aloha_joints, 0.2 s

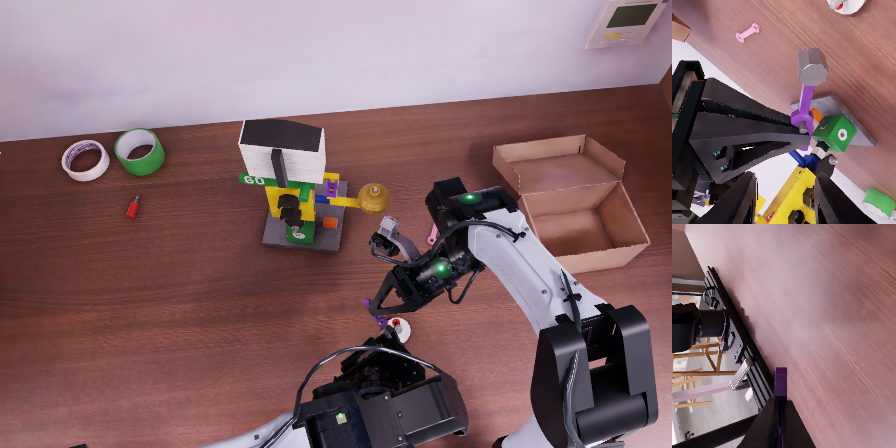R joints 9 97 72 -74 -53 -27, 245 -70 171, -24 77 -59, 41 -47 -78, 4. L joints -79 86 69 -44 -44 80, 185 -66 215, 75 -20 -63, -29 76 -59, 28. Camera -1 1 919, 47 -3 -88, -9 -100 -2
[-1.380, 1.500, 1.202, -0.772, -0.767, 1.392, 0.30, 0.161, 1.701, 1.252, -1.297, -0.921, -0.474, 0.05]

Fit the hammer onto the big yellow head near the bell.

[-1.445, 1.473, 1.150, -0.759, -0.778, 1.408, 0.30, 0.161, 1.667, 1.254, -1.306, -0.943, -0.492, 0.00]
